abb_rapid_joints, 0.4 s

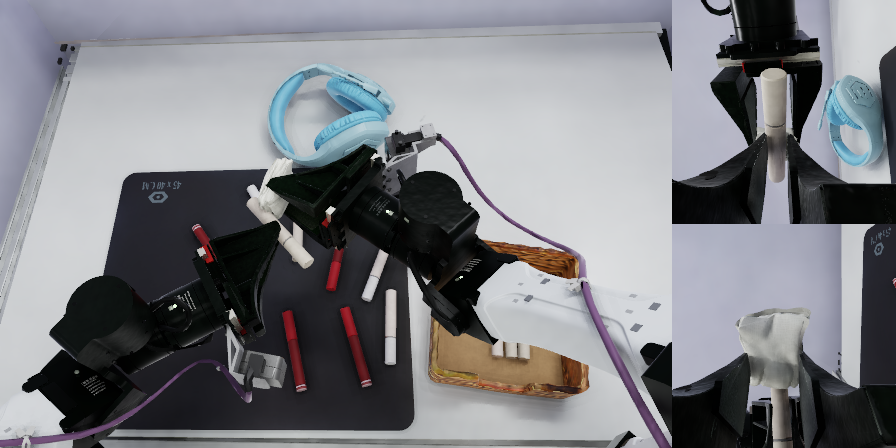R joints 42 95 45 46 -9 90, 310 71 217, 61 79 -7, -6 -5 -100, 37. L joints -36 54 15 36 24 90, 253 78 214, 50 -86 -3, -3 2 -100, 14. Camera 10 -17 737, 44 5 -89, 2 -100 -4
T_ROB_R: MoveAbsJ [42.4,95.3,45.3,46.0,-9.4,90.1], vmax, fine, tool0;
T_ROB_R: g_MoveTo 37.3;
T_ROB_L: MoveAbsJ [-36.1,53.5,15.5,36.3,24.1,90.0], vmax, fine, tool0;
T_ROB_L: g_MoveTo 14.1;

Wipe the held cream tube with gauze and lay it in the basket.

T_ROB_R: MoveAbsJ [42.3,83.3,33.3,46.2,-10.8,90.0], vmax, fine, tool0;
T_ROB_R: g_MoveTo 0.0;
T_ROB_L: MoveAbsJ [-36.5,53.1,15.5,36.6,23.9,89.9], vmax, fine, tool0;
T_ROB_L: g_MoveTo 0.0;
